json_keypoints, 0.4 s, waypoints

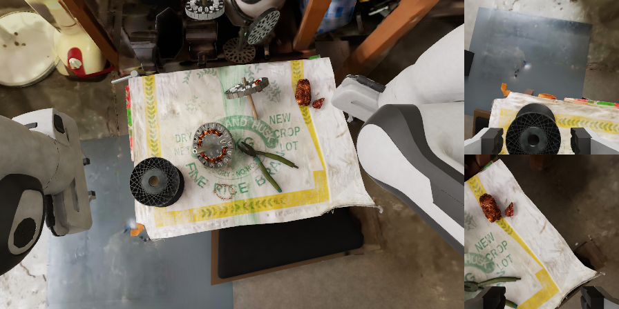R 580 -279 228, -1 0 -100, -50 -87 0, 61. L 490 279 231, -1 0 -100, 97 24 -1, 56. Camera 415 3 753, 21 0 -98, -2 -100 0
{"right": {"points": [580.5, -279.4, 348.2, 600.2, -244.0, 228.1, 559.4, -314.3, 228.2]}, "left": {"points": [490.5, 279.2, 351.4, 526.7, 288.7, 231.2, 452.9, 270.3, 231.6]}}

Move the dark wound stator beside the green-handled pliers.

{"right": {"points": [579.6, -279.6, 347.9, 599.9, -243.4, 227.9, 558.7, -315.6, 228.0]}, "left": {"points": [479.2, 279.8, 349.5, 517.9, 288.6, 229.5, 440.4, 271.5, 229.5]}}
